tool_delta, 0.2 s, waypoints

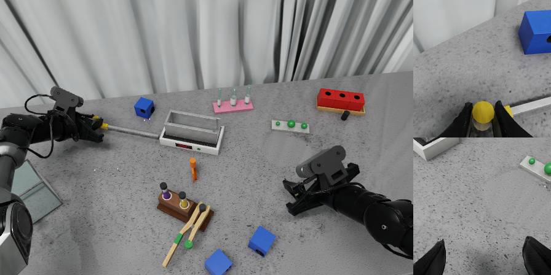R 207 573 327, -35 61 71, 85 -10 51, 62. L -303 617 526, 39 58 71, 88 -1 -48, 17. Camera 657, 0 80 60, 100 0 0

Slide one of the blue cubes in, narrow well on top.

R493472491504512494499 L500500500500500500483
